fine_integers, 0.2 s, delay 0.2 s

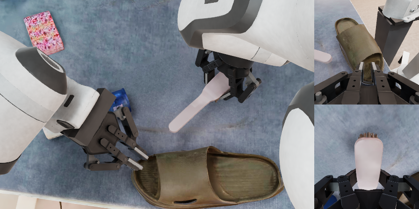R 434 -116 54, -26 16 -95, -62 -78 4, 33. L 267 27 82, -27 -72 -64, -93 36 0, 14. Camera 84 -33 857, 35 4 -94, 11 -99 0
43447,-11646,5392,-28647,10088,4727,3259,26690,2676,8174,13274,-19372,6231,1424

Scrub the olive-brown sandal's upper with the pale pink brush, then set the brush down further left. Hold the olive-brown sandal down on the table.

43931,-10579,3530,-28171,10345,4537,0,25929,4342,11849,13391,-19304,6183,7955
